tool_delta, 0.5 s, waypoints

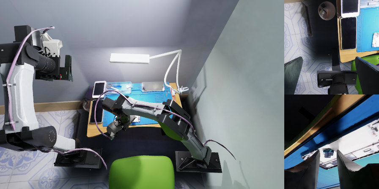R -58 826 313, 2 100 0, -78 1 63, 27. L -349 538 392, 3 88 48, 100 -1 -4, 87. Camera 845, 1 87 50, 100 -1 0

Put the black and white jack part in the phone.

R498505460496502502501 L495505506501499499494
